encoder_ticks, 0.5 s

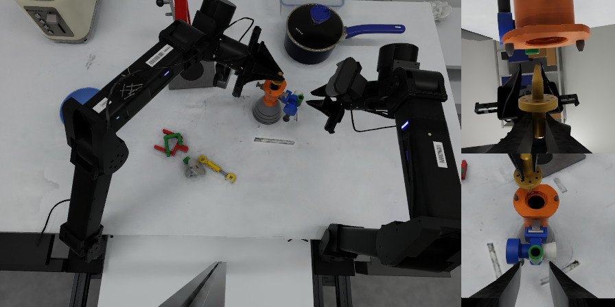R joints -6 82 77 -62 -41 -61, 327 -227 157, 34 63 -70, 89 -46 1, 26. L joints -34 130 122 -35 63 -135, 362 -141 199, -25 -92 -31, 96 -28 7, 10. Camera -10 -33 769, 31 -1 -95, 1 -100 1
1976,2976,2925,1344,1583,1349,26,1662,3525,3437,1652,2764,507,10

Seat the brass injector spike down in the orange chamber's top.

1976,2976,2925,1344,1583,1349,26,1677,3546,3343,1824,2818,435,0
